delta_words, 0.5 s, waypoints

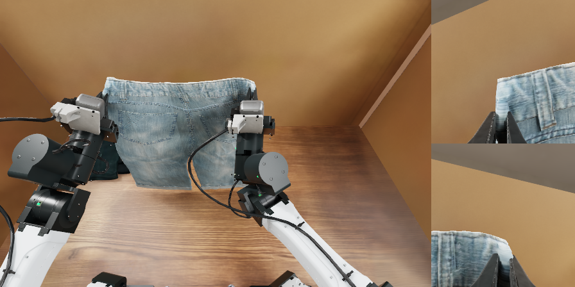R 75 291 386, 10 -52 85, 97 -15 -20, 9. L -262 294 383, 13 -28 95, 93 37 -2, 9. Camera 838, -2 77 64, 100 3 0

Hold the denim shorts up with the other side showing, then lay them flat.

R right 6 up 19 near 15 tipaway 3 ccw 1 tipleft 1 close 9 L left 2 up 17 near 12 tipaway 3 tipright 1 close 9
